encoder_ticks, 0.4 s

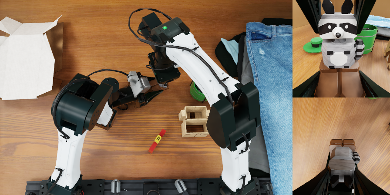R joints 31 124 111 -78 0 99, 356 -40 117, -1 -1 -100, -93 -36 1, 32. L joints -23 133 39 85 48 6, 350 -27 51, 34 -94 -10, -94 -34 1, 48. Camera 29 35 866, 32 -3 -95, -1 -100 2
2405,3454,3308,1159,2045,3177,32,1789,3561,2493,3010,2589,2115,48

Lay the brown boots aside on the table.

2403,3442,3350,1141,2046,3175,26,1789,3565,2493,3007,2578,2113,38
